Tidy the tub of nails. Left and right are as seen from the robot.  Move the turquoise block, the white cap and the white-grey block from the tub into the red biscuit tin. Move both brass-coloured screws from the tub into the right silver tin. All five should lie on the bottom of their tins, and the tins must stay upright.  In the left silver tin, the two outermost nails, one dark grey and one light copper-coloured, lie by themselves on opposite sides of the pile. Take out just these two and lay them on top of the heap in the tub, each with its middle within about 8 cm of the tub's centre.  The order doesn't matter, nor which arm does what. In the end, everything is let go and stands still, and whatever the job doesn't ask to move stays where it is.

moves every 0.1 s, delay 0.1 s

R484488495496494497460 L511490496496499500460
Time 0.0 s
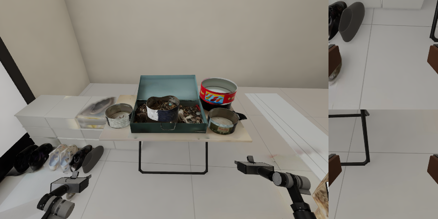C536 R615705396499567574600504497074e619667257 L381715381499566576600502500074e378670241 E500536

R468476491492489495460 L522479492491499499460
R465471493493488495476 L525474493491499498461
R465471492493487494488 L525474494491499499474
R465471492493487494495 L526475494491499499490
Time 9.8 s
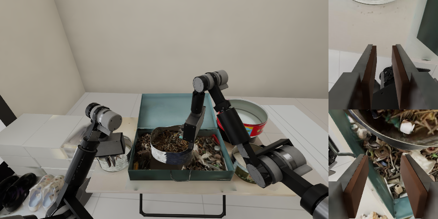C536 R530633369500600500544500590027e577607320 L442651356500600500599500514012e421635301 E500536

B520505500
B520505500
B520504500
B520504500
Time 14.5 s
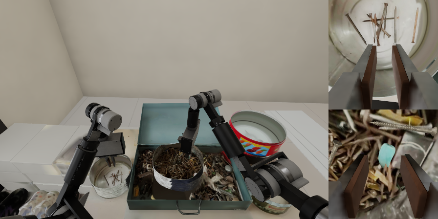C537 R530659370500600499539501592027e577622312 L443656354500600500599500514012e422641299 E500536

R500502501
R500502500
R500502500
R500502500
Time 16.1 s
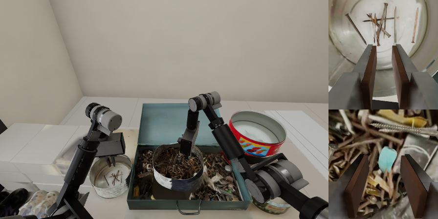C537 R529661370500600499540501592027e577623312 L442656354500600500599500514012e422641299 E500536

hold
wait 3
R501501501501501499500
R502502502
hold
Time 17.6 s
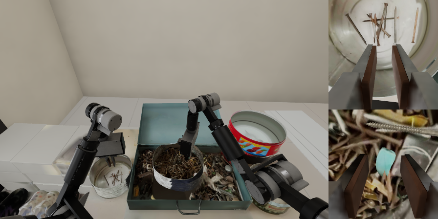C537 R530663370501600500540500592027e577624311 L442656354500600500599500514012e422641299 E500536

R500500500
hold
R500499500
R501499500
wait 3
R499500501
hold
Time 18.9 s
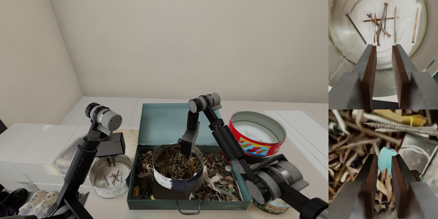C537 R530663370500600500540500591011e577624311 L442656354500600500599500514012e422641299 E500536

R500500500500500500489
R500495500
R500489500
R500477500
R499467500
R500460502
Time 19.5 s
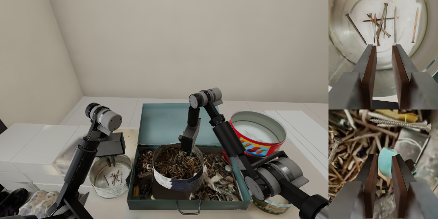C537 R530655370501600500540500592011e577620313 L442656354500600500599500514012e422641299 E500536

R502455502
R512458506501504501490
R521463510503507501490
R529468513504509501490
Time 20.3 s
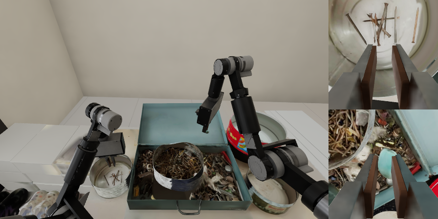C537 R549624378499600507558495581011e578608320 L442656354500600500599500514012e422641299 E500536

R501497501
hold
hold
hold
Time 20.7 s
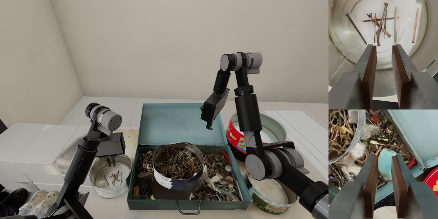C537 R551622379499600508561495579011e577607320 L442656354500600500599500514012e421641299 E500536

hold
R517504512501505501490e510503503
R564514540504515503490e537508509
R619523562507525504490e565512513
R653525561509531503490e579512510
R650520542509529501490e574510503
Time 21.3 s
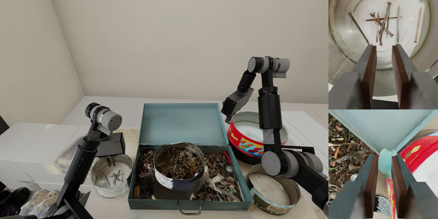C537 R588628399498598517580491559011e594610323 L442656354500600500599500514012e422641299 E500536

R602512519505518500490e549506499
R540505505501507500490e519502499
R506502500
hold
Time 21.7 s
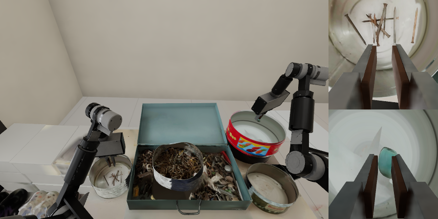C537 R623633406502597524591489539011e612612324 L442656354500600500599500514012e422641299 E500536

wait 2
R501508502499500501490e500501500
R503528505495501501490e499500500
R503549505491501501490e499500500
R500558503489500501490e499500500
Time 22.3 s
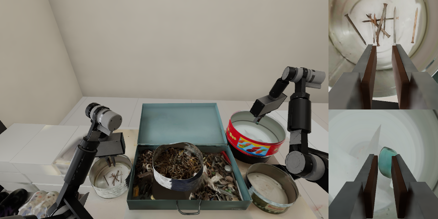C537 R624642408501598519592491539011e612612324 L442656354500600500599500514012e422641299 E500536

R497554499490499500490e498499500
R496535497494499500490e498501500
R498513498e500501500
R499503500
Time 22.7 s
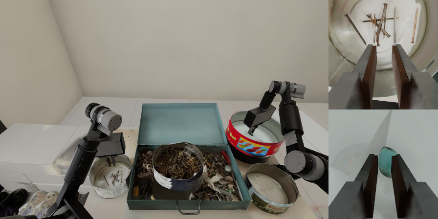C537 R623660408501600507591496540011e612612324 L442656354500600500599500514012e422641299 E500536

hold
hold
hold
hold
R500500501500500500514
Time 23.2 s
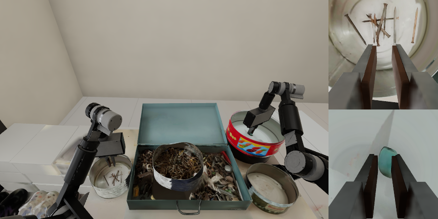C537 R623661408501600507591496540011e612612324 L442656354500600500599500514012e422641299 E500536

R499500501500500501512
R499493500
R500487500
R500475499500500500492
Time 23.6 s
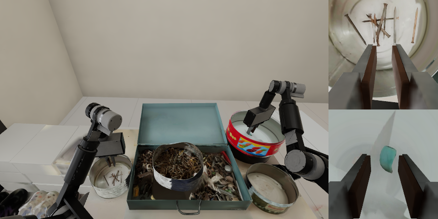C537 R622659408500600507592497540023e612611324 L442656354500600500599500514012e422641299 E500536

R499465497500500500493
R492460495500503500500
R485457491500507500500
R479459489500510500500
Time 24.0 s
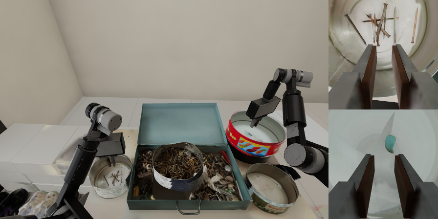C537 R620643405500600506593497536017e610605326 L443657354500600500599500514012e421640299 E500536

R475459487499511501500 L500498499
R475460486499511501500
R475461487499511500500
R486478493500506500500 L500505500
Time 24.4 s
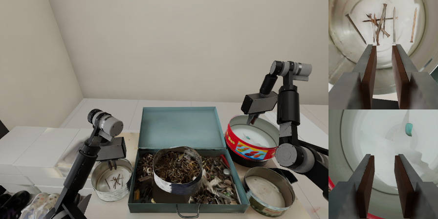C536 R610632404501600505598498520017e603603331 L443660358500600500599500515012e421642300 E500536

R497494499 L500506500
L500509500
L500508500
L500506500
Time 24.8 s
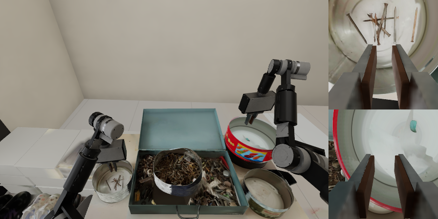C536 R605632400501600505599498515017e596604328 L439664357500600500599500513012e415643298 E500536

L500503500
hold
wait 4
R497500499e499499500
R488504497499503500500e494504498
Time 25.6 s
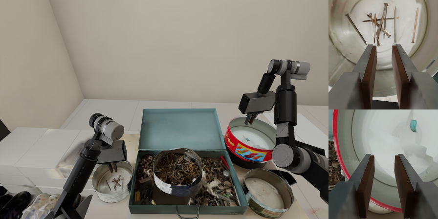C536 R604632400501600505599498515017e596605328 L439665357500600500599500513012e415644298 E500536

R476509492499506500500e488509494
R464513487499508499500e483516490
R455517483499509499500e479519487
R448518478500510499500e475522484
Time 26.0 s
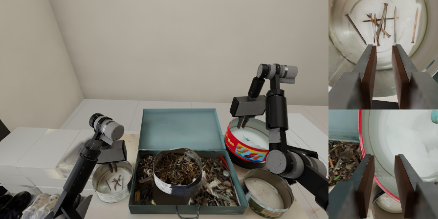C536 R592636396502600503600498505017e590609325 L439665357500600500599500513012e415644298 E500536

R442519472499511499500e473523481
R438520467499511500500e472523479
R437518463500511500500e472523476
R438516460499510501500e472521475
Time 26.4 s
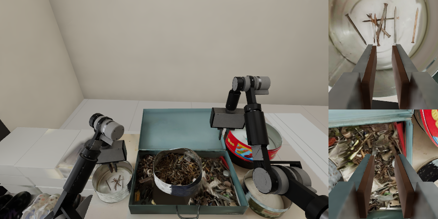C536 R566645384503600502599497487017e579619317 L439665357500600500599500513012e415644298 E500536

R441514459499509501500e474518475
R446512458499508501500e477516476
R454509461499507502500e480514478
R463506467500506501500e483510481
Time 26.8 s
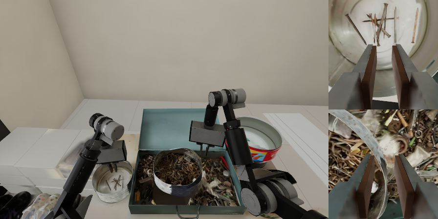C536 R541650366501600500596499472017e568627307 L439665357500600500599500513012e415644298 E500536

R472503475500504501500e488507486
R484502485e493503492
R495501494e497501497
hold
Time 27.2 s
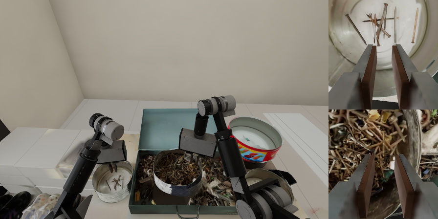C536 R531652357500600500595500468017e563630301 L439665357500600500599500513012e415644298 E500536

hold
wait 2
R501516504e507506499
R503548508e522519494
R505554505e524521493
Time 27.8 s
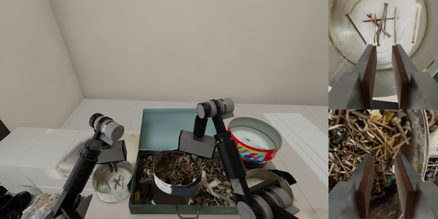C536 R530658358499600501595501468017e565632300 L439665357500600500599500513012e415644298 E500536

R504527500e512510496
R502505499
hold
hold
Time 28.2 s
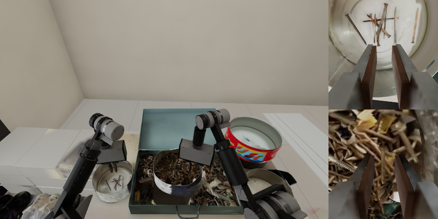C536 R531669359500600500595500468017e570637299 L439665357500600500599500513012e415644298 E500536

hold
R499503501
R499506502
R500506501
R500506500e509500504
R500504500e509500505
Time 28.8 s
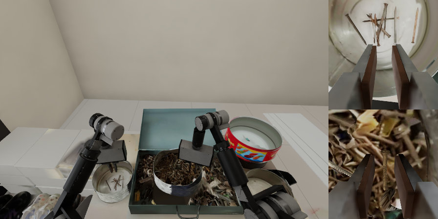C536 R531671359500600500595500468017e571637298 L439665357500600500599500513012e415644298 E500536

R502500501
R501499500500501500483
R500499500500501500483
R500499500500500500493
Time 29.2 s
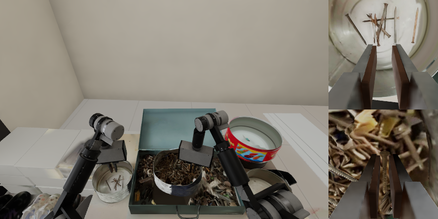C536 R531672359500600500594500467007e573638299 L439665357500600500599500513012e415644298 E500536

R500500500500500500493
R500500500500500500493
R500494500
R500488500
R500477501
R499468501
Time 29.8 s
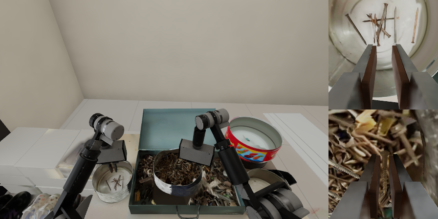C536 R532668359500600500594500467007e573636301 L439665357500600500599500513012e415644298 E500536

R501461501e503481520
R504457500e505479522
R516460499500498500493
R525466497500495500493
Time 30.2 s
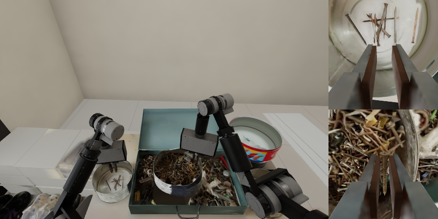C536 R533651359500600499595500468007e574629308 L439665357500600500599500513012e415644298 E500536

R515482499
R503496501
hold
hold
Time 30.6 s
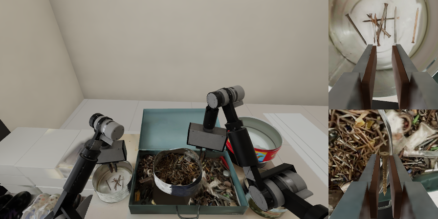C536 R539645358500600500596500471007e578628311 L439665357500600500599500513012e415644298 E500536

R508504501e507504499
R530514503499501502493e525514497
R559526502498501504493e547526491
R583535497498500504493e566534483
R597537489e578535474
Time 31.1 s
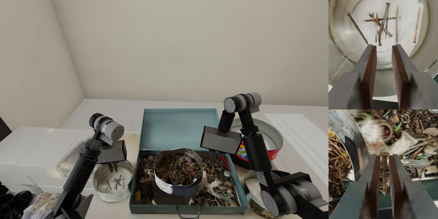C536 R557653358496600498596504472007e592635307 L439665357500600500599500513012e415644298 E500536

R605535480501500500493e582532465
R602528473501499498493e580525458
R590520469501498496493e571515459
R569512472501498496493e555508464
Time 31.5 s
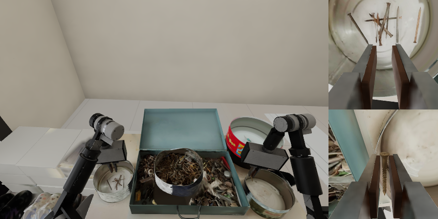C536 R600666348496600499596503474007e624647293 L439665357500600500599500513012e415644298 E500536

R541506482500499497493e532503478
R515501493e511501492
R503500498
hold
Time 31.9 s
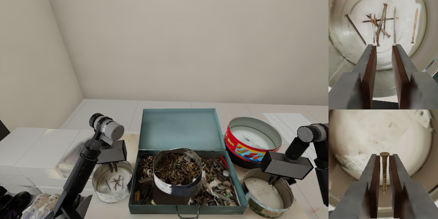C536 R615668342500600500597500475007e638650284 L439665357500600500599500513012e415644298 E500536

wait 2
R500514502e503503492
R500546503e509510476
R500568499e513513464
R501556493e511510470
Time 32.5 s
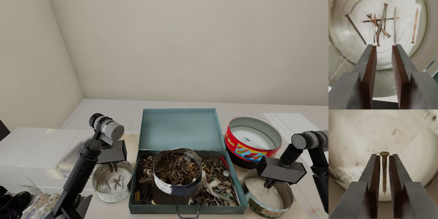C536 R615682344500600501597501475007e640652278 L439665357500600500599500513012e415644298 E500536

R502523494e505504486
R501504498
hold
hold
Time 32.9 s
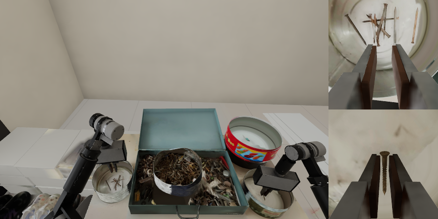C536 R615692342500600500597500475007e642654272 L439665357500600500599500513012e415644298 E500536

hold
R500499501501500500514
R499499501501500499509
R499492500
R499485501
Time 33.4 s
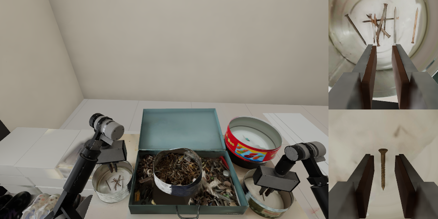C536 R615691342501600500597499475017e642654272 L439665357500600500599500513012e415644298 E500536

R496471502500498501516
R492459501500497501517
R481457504501493500505
R472457504501488500500
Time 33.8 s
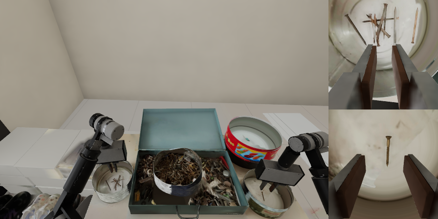C536 R612678342500600499598500479032e640650280 L439665357500600500599500513012e415644298 E500536

R469457504501487500500
R468458505501487500500
R468459504500487500500
R468459504500487500500
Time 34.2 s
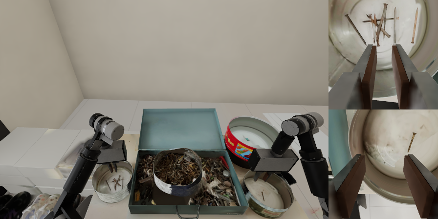C536 R599660343501600499600499499032e633644295 L439665357500600500599500513012e415644298 E500536

R482476503501493500500
R496494502
hold
hold
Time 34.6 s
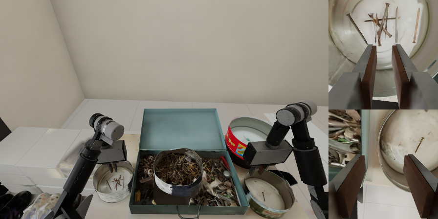C536 R593652344501600499600499508032e627639303 L439665357500600500599500513012e415644298 E500536

hold
R485500504500494501500e491498504
R449501511499480502500e468493515
R410501515498465502500e442485525
R388499511498456501500e427477527
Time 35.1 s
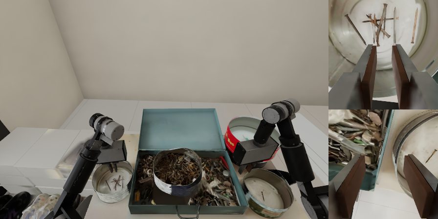C536 R577652347499600498595501530032e618637307 L439665357500600500599500513012e415644298 E500536

R388497503499455499500e425472522
R407497496501462498500e436474514
R443498495501477498500e461483506
R479498497501492499500e485492502
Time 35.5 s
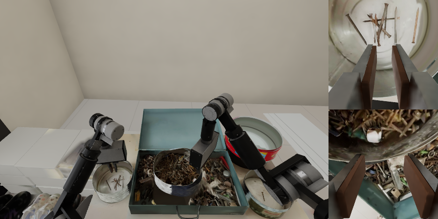C536 R534652349502600497562501579032e591628315 L439665357500600500599500513012e415644298 E500536

R497499499
hold
hold
hold
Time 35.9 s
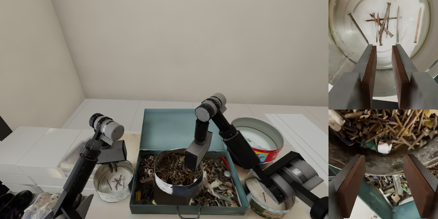C536 R531652349503600498559500581032e588627315 L439665357500600500599500513012e415644298 E500536

R499517501e500509493
R498549502500502500500e501527478
R500554499e501529475
R501526497e500514487
R501505499
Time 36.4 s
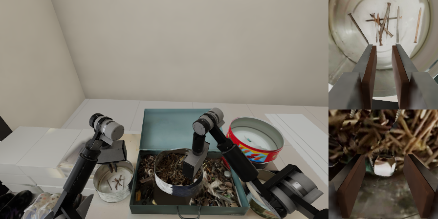C536 R531668349503600499560500580032e588635308 L439665357500600500599500513012e415644298 E500536

hold
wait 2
R500503499
R501506499
R502506499
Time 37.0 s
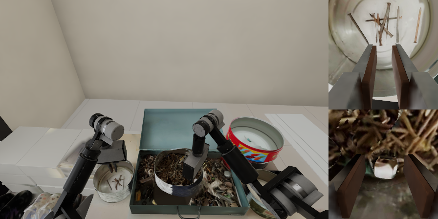C536 R531670349503600498560500580032e588636307 L439665357500600500599500513012e415644298 E500536

R501506500
R500503500
hold
R500500500499500500467
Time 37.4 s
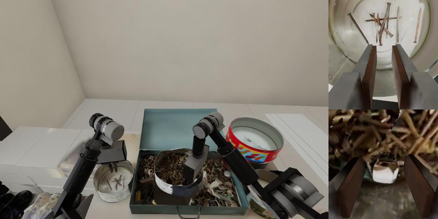C536 R531672349503600498560500580032e589637307 L439665357500600500599500513012e415644298 E500536

R500500500499500500467
R500499500500500500482
R500500500500500500482
R500500500500500500482
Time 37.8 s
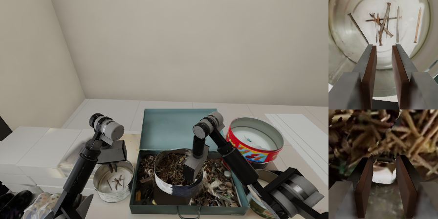C536 R531672349503600498560500580018e589637307 L439665357500600500599500513012e415644298 E500536

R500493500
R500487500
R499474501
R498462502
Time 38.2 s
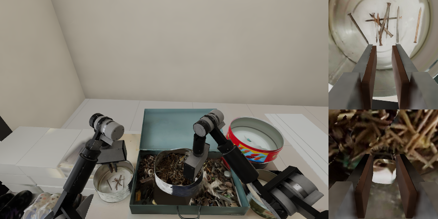C536 R532667349503600497560500580018e588635308 L439665357500600500599500513012e415644298 E500536

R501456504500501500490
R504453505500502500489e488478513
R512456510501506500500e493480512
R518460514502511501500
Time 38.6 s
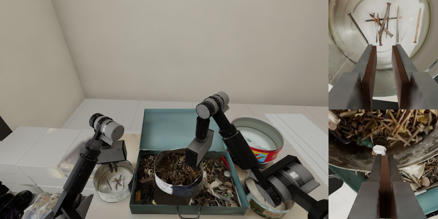C536 R534648350503600497562500578000e584627314 L439665357500600500599500513012e415644298 E500536

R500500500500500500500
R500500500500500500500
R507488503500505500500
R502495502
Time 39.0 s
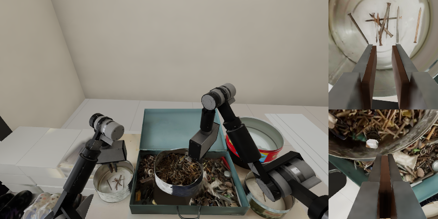C536 R536642352503600498567500574000e584623316 L439665357500600500599500513012e415644298 E500536

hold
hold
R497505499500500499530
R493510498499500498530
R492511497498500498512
